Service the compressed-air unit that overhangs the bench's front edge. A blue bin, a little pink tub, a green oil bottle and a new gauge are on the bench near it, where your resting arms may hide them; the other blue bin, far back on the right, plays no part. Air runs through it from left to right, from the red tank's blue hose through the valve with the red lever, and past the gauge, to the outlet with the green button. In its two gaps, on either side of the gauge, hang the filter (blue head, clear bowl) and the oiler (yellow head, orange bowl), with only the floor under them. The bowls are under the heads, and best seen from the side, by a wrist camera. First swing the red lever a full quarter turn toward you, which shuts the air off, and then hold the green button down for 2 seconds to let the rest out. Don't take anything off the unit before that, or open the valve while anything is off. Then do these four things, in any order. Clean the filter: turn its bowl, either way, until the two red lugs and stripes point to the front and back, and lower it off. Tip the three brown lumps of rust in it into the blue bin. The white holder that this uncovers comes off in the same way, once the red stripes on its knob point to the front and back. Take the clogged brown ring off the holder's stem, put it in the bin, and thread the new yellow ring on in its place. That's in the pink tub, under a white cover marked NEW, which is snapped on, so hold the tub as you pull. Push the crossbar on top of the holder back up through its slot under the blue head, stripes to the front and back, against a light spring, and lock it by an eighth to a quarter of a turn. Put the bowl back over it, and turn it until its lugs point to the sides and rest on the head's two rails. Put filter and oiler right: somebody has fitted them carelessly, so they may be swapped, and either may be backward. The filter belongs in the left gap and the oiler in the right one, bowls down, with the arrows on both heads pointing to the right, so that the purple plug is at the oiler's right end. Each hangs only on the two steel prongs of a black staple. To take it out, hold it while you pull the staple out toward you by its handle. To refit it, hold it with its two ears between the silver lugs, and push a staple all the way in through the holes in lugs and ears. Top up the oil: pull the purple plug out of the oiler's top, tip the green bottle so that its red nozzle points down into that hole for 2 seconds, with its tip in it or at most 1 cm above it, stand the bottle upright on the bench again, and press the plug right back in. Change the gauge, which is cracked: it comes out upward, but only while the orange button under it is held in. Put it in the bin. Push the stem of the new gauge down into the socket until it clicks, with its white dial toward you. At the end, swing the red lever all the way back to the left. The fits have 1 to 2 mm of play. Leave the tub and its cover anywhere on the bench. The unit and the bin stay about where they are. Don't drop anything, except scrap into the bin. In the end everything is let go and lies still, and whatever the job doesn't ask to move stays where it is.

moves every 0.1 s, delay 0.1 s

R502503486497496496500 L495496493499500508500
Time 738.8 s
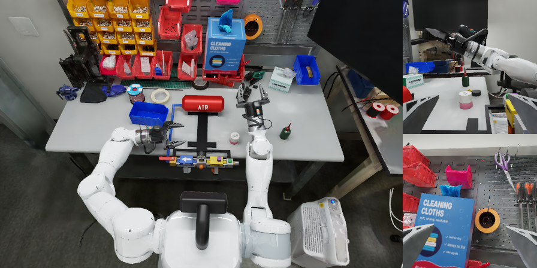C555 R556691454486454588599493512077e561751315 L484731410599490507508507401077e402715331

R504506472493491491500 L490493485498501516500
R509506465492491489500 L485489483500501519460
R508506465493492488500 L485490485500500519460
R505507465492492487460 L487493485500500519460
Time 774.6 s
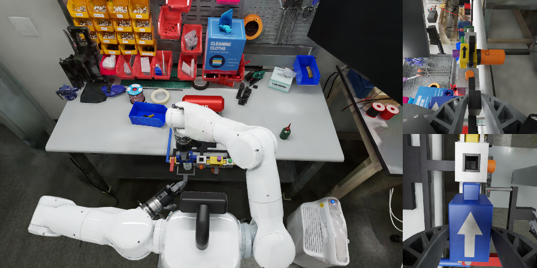C555 R484744386500600500499500400040e538641338 L485758364573500569500600500014e383693303

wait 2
R500500500500501503490
R500500501501501506490
R500500500501500504490
R500500497
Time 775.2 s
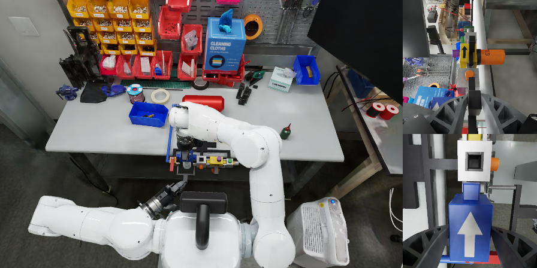C555 R484744387496600501497501400040e541640338 L485758364573500569500600500014e383693303

R499500497
hold
hold
hold
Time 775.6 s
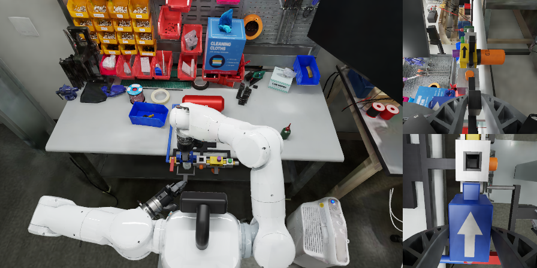C555 R484744386495600501498501400040e542640338 L485758364573500569500600500014e383693303

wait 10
R499501499
R499502498
R499506498
R500510499
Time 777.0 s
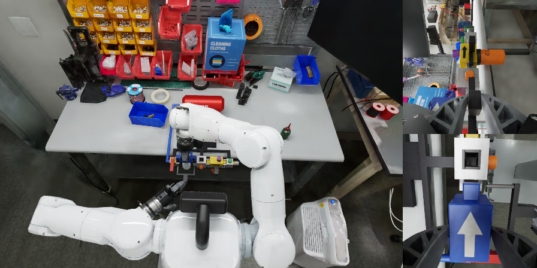C555 R483744386495600502498501400040e542640338 L485758364573500569500600500014e383693303

R502510499e494500499
R504509499e494498497
R506510502
R505514501
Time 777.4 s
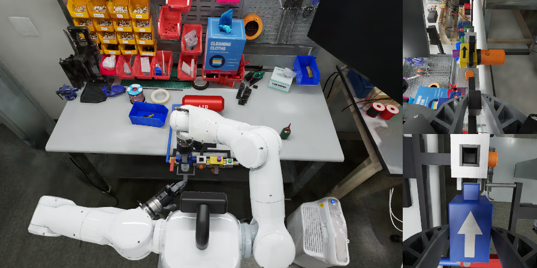C555 R483747386494600501498501400040e541640338 L485758364573500569500600500014e383693303

R503513499
R501512498
R499512498
R497512498
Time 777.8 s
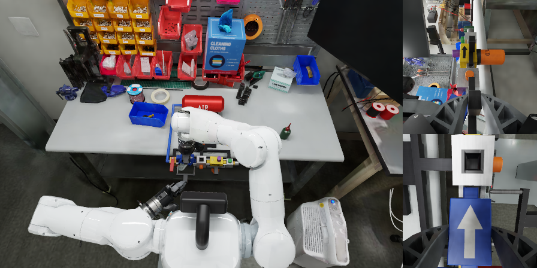C555 R485750386495600502497502400040e541641339 L485758364573500569500600500014e383693303

R495512498
R494512499
R500500500500500500490
R500500500
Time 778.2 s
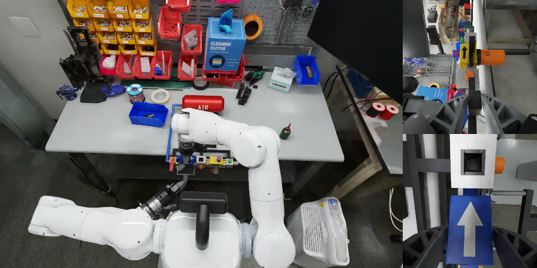C555 R485751386495600502497502400040e540642340 L485758364573500569500600500014e383693303

R499499500
hold
R499489500
R498482500
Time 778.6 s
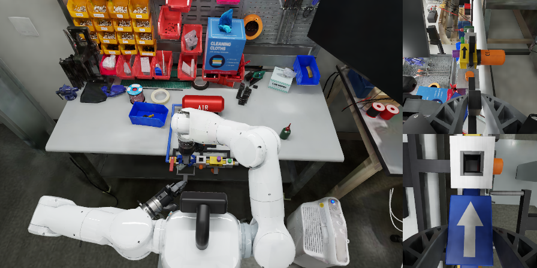C555 R485751386496600501497501400040e540642339 L485758364573500569500600500014e383693303

R496477501
R497477501
R498486501
R498495501
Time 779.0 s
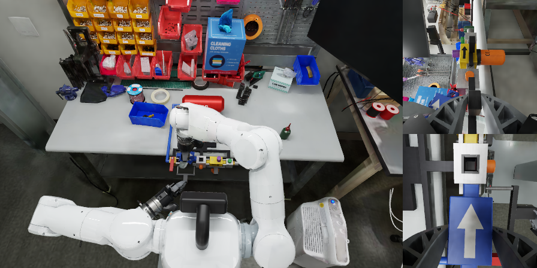C555 R484743386496600501497501400040e540639337 L485758364573500569500600500014e383693303

hold
hold
R499500500500500496490
R499501500499500492490
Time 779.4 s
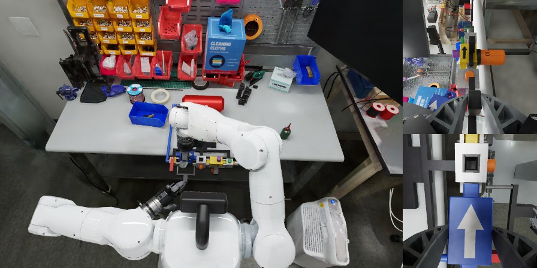C555 R484742386496600502497501400040e539639336 L485758364573500569500600500014e383693303

R500503501499499491490
R501503503500500491490
R501503503500500490490
R500503502500500490490
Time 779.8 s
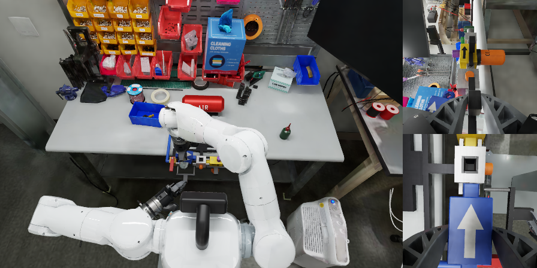C555 R483743385509600500498500400040e529642335 L485758364573500569500600500014e383693303

R500503502500500491490
R501503503500500491490
R502502503500501494490
R501502503
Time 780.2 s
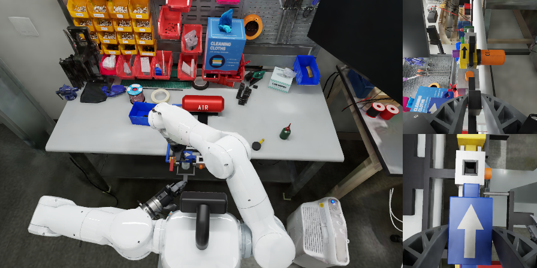C555 R482744385521598499499499400040e520647334 L485758364573500569500600500014e383693303

R503500503
R503501501
R502501500
R502500500
R502500501
hold
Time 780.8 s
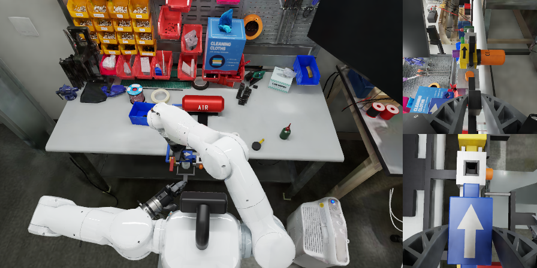C555 R483744386522598499498499400040e518648334 L485758364573500569500600500014e383693303

hold
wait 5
R501503499
R501505498
R500509498
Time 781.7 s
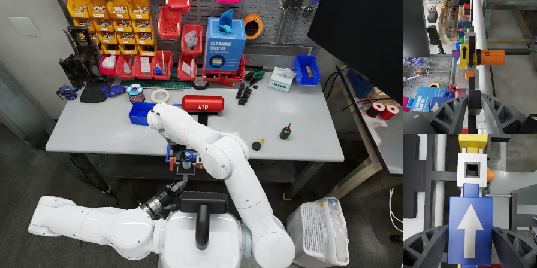C555 R483745386523597499498500400040e518648334 L485758364573500569500600500014e383693303

R499511498
R500510498
R502508498e508503508
R502510499e508504509
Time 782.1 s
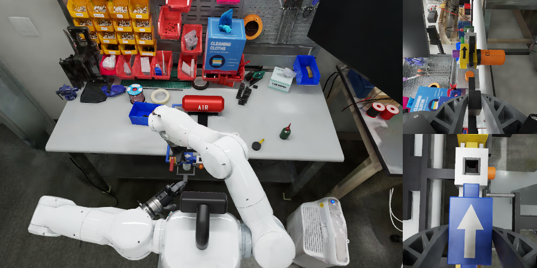C555 R483748386522597499498500400040e519649335 L485758364573500569500600500014e383693303

R501513499
R502511498
R501508499
R501508500
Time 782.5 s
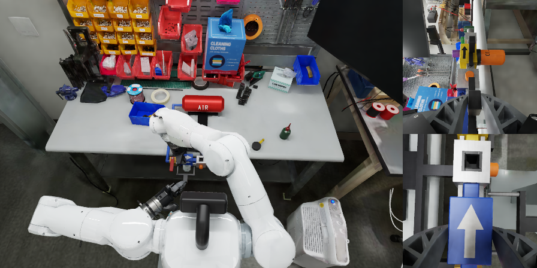C555 R483752386522598499498499400040e520651338 L485758364573500569500600500014e383693303

R500508500
R500508501
R500508501
R500505501
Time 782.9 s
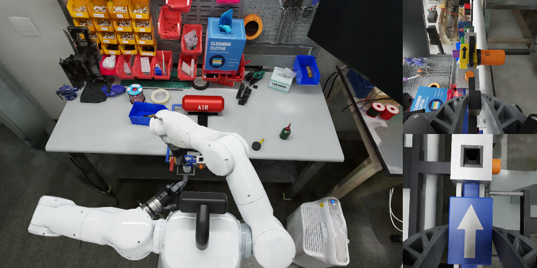C555 R483755386522597499498499400040e520653339 L485758364573500569500600500014e383693303

R500502500
Re504502503
Re504502503
hold
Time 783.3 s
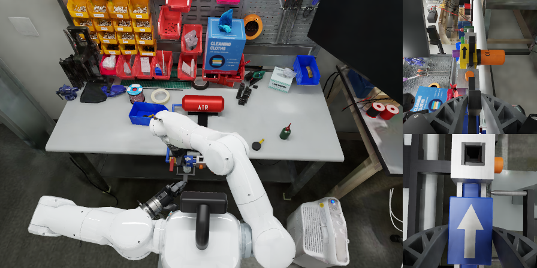C555 R483756386522597499498499400040e520654339 L485758364573500569500600500014e383693303

hold
hold
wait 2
R499500500501500501490 L499500501
R499499500 L499499501500501500490
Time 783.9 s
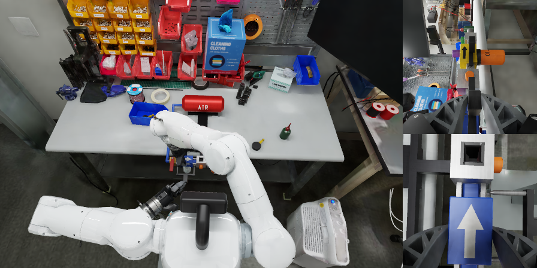C555 R483756386522598499498500400040e521654340 L485758364573500569500600500014e383692303

L499499505
L499500510
L499500513
L501500512
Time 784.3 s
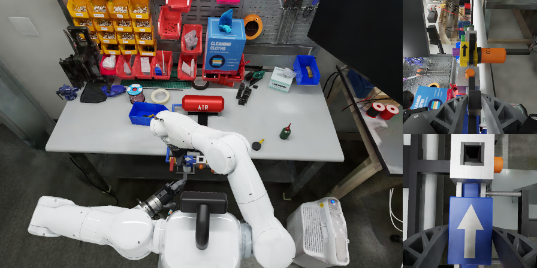C555 R483756386522598499498500400040e522653340 L485757366573500568500600500014e383692303

L500500513
L500500512
L500501512
L499500510
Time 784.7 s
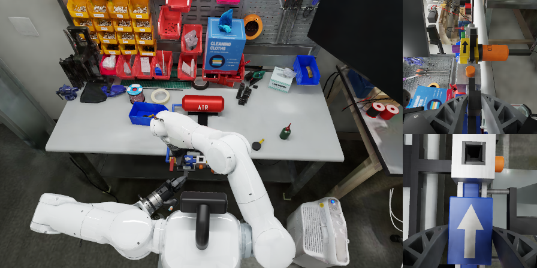C555 R483755386521598500498500400040e522653340 L485757370574500568500600500014e383692305

L499501508
L499501508
L499500509
L499500509
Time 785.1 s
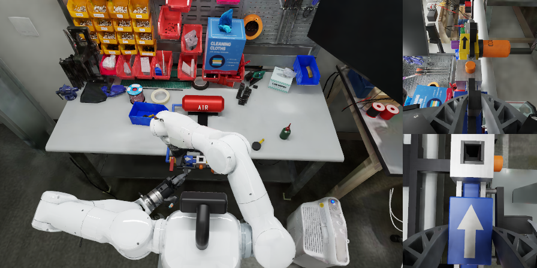C555 R483755386521598500498500400040e522653340 L485757373574500568500600500014e384692307

L499500508
L499501505
L499500503
L499500502
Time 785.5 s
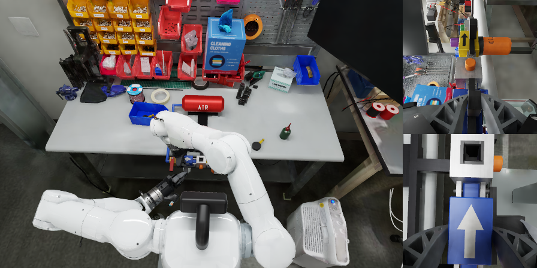C555 R483755386521598500498500400040e522653340 L485757375574500568500600500014e384692308

L499500502
L499500502
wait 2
R500500501501500501518 L499500501500500500518
R500500501501500501518 L499500501500500500518
R500500500500500500514 L490501490500499500513
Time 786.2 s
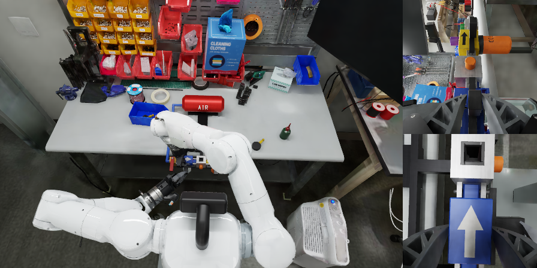C555 R483755386521598500498501400048e522653340 L485757376573500568500600500023e384692306

R498501498 L481501478
R499486500500499505500 L482495478493500500500
R500471500500500510500 L488486484488502500500
R500474501501500508500 L488482496494499500500
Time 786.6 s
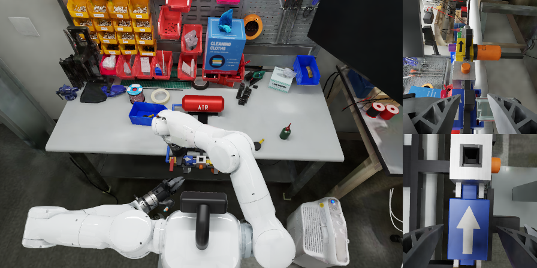C555 R483752386517599500498500400056e526650340 L482758367576506564499600491030e382690291

R503481499500501511500 L489482503492498501514
R506483498499503516500 L501483499484503500514
R520486502500510515500e551478495 L502479504483502500507
R528494498500514511500e544480490 L504484507483502500500
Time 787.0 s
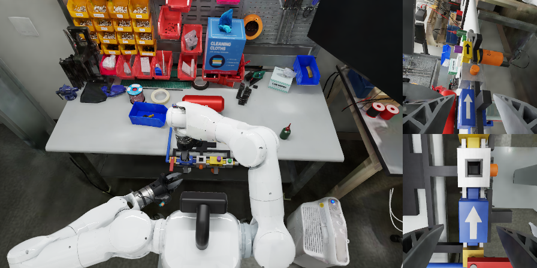C555 R485744387498600500492500400056e542642339 L480751367578519560497596473043e384689270

R538497502501516508500 L510485510483502501500
R537497502500517509500 L513487513483502502500
R536498501499516509500 L519487512483503502500
R536498501499516509500e536489482 L522488512483503503500
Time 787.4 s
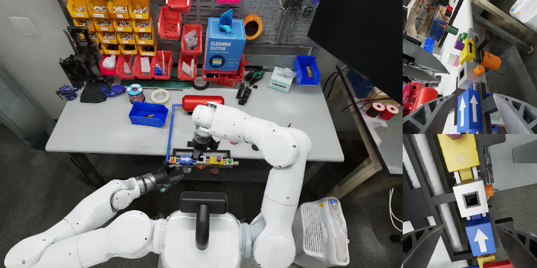C555 R499742387484599503470498405056e561637335 L483746372577537552495585448043e383688272

R535498501500517509500e533489478 L528488509484503504500
R539498503501517508500 L530489508484502505500
R537498502500516509500 L532490504484501506500
R535498502499517510500 L533490502485501507500
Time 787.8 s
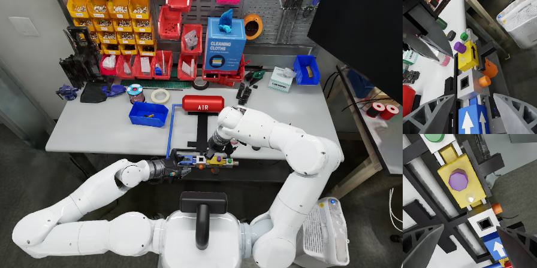C555 R513741388472595509448493415056e577635327 L491743376573555541491567427043e382688291

R534497502499517510500 L533491500485501508500
R535498502500517509500e535505475 L532493501485500508500
R535498502500517509500 L531494502486499508500
R535497502500517509500 L529496503485499508500
